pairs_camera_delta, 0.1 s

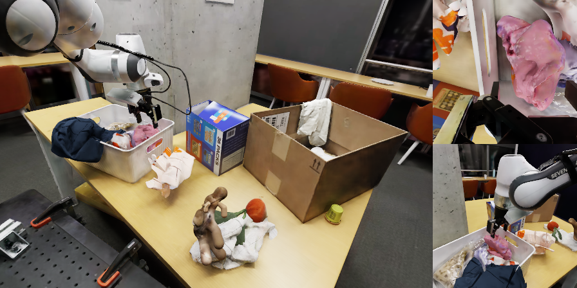R -285 -81 930, -1 79 61, -89 -28 35, 81. Camera 606, 7 -86 -51

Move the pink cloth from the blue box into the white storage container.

position x=-6 y=-64 z=-63 rotation rx=-1.7 ry=-0.7 rz=+0.7 grip=+1
